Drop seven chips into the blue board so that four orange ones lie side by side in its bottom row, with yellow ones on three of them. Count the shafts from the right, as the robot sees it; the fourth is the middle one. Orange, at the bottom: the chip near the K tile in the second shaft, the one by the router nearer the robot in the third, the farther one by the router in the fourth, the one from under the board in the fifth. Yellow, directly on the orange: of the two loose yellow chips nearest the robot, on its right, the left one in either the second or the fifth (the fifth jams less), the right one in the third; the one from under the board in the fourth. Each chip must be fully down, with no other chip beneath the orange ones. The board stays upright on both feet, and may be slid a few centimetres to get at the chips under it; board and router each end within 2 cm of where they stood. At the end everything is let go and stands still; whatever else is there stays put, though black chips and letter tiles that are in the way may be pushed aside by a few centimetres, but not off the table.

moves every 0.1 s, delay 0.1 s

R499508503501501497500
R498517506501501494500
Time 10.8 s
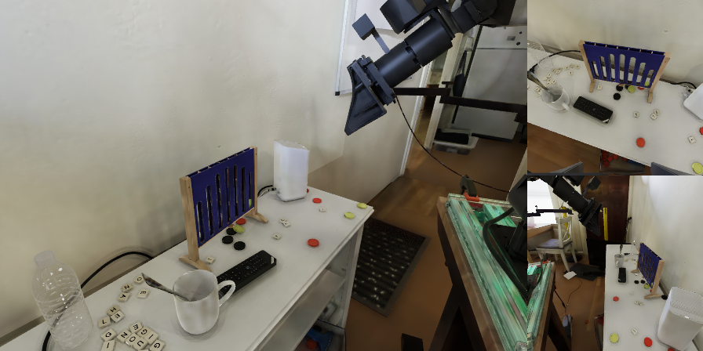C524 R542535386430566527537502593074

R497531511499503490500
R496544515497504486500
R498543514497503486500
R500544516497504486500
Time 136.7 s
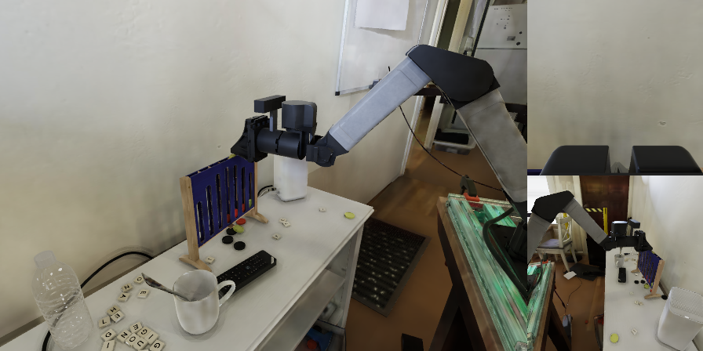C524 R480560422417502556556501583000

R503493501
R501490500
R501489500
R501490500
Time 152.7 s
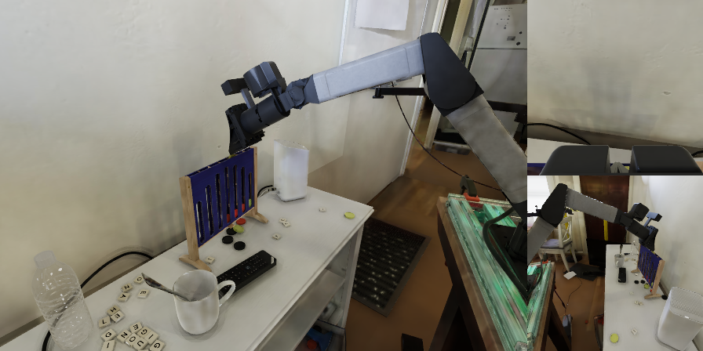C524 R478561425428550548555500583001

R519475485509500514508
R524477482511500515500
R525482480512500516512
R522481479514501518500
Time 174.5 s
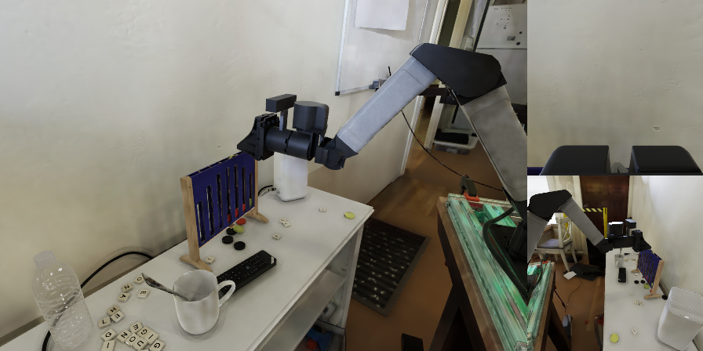C524 R485557422417495555555500584001

R528516485498500497506
R529521484497500497506
R532528483497500495500
R522522487497500496500
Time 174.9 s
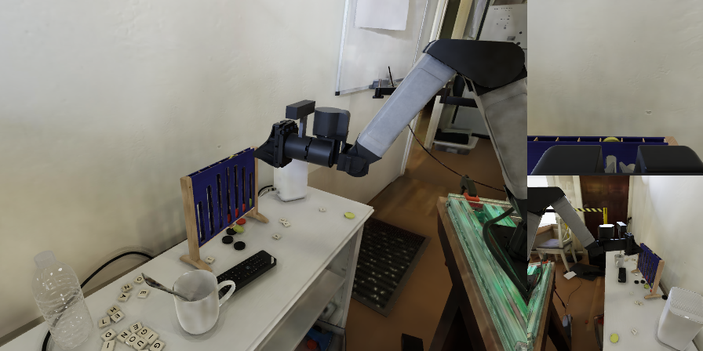C524 R494560418416497555555500584005

R516526490497501496505
R513531492497501497505
R516542491496501496500
R512542493495500494500
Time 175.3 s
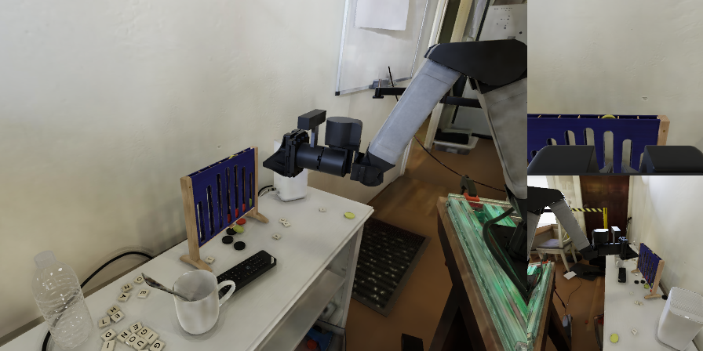C524 R502565415416498555555500584010

R505556496494500492500
R499561498494500492500
R497567499494501492500
R496551499495501494500
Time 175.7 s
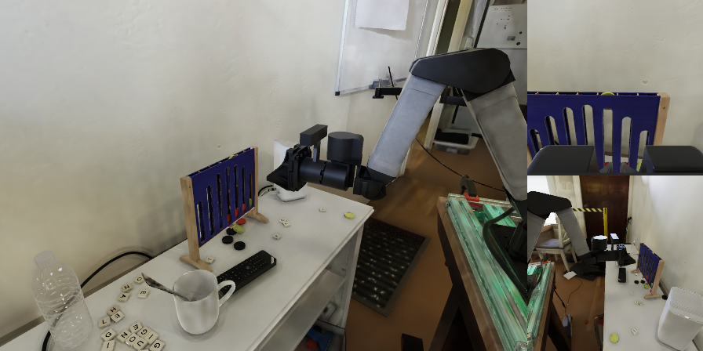C524 R504577414416504555555499584010

R491542502496501496506
R487540504497500498506
R486549504496500497500
R493546501496500496500
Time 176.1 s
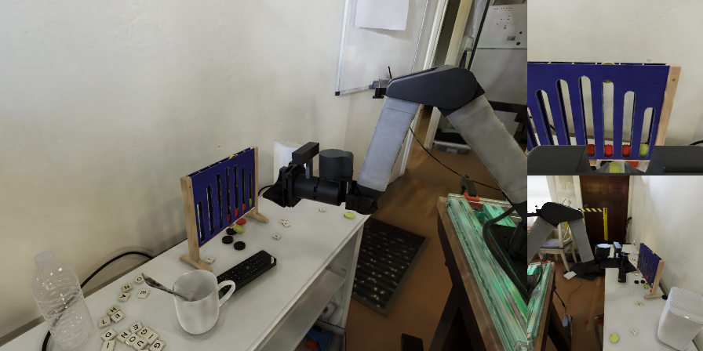C524 R501589415417508555555499584016

R492546502496500496500
R489545504496500497500
R489542504496501497500
R491546504496501497500
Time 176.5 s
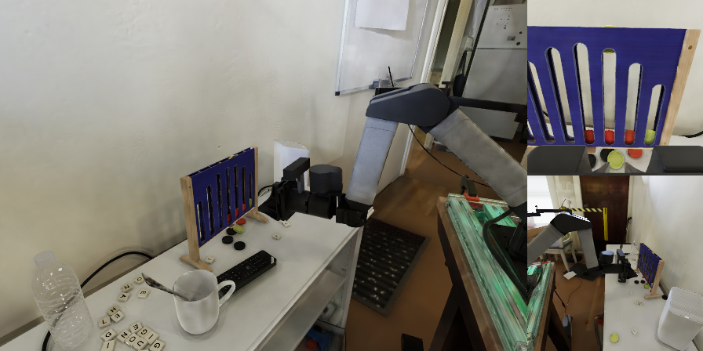C524 R498598416417510555555499584016

R489545507497500497500
R492538505497500498500
R492534506497500497500
R490531508497501497500
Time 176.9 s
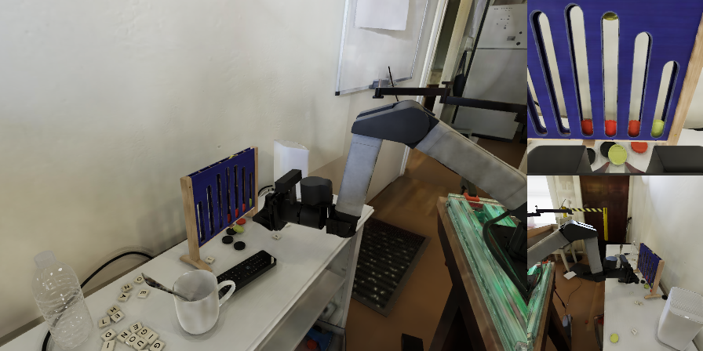C524 R494608418417512554555499584016

R491527507497501498500
R494528506497501497500
R495530506497500497500
R496529506497500496500
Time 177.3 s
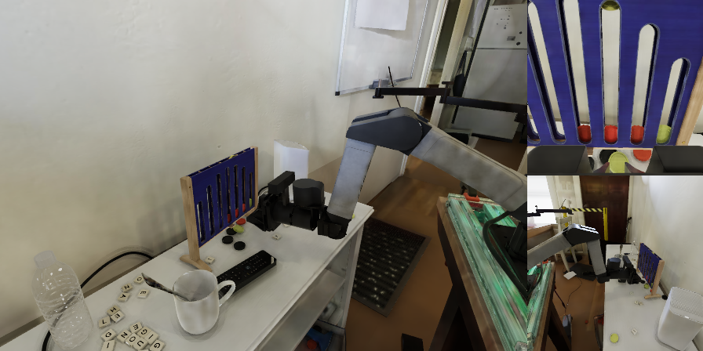C524 R489609421417510555555499584016

R497528505496500496500
R497526504497500496500
R497525503497500497500
R498526503497500497500
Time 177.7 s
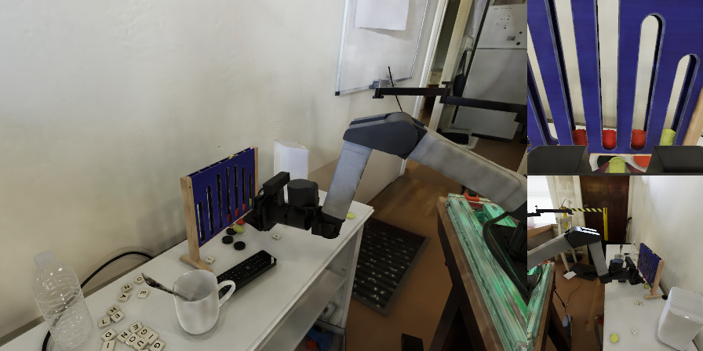C524 R487611423417511555555499584016

R498528503497500496500
R500527502497501496500
R501526501497501496500
R502525501497501497500
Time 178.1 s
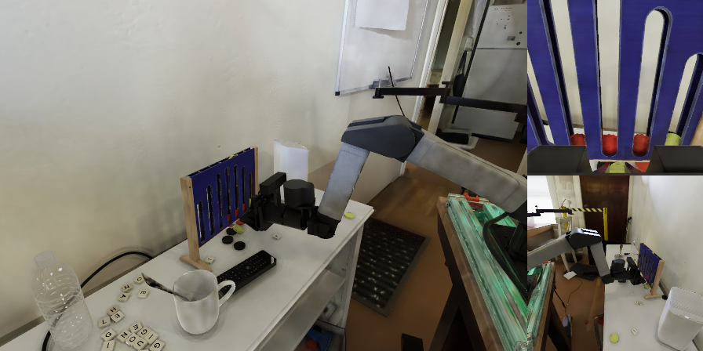C524 R485612424417511555555499584016

R503525500497501497500
R504526500497501496500
R505526500497501496500
R505525500497501496500
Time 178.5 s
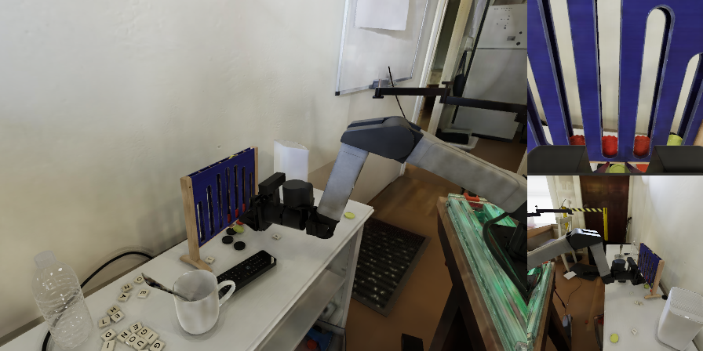C524 R484612424417511555555499584016

R505525500497501496500
R505522499497501497500
R503512500
R501502501
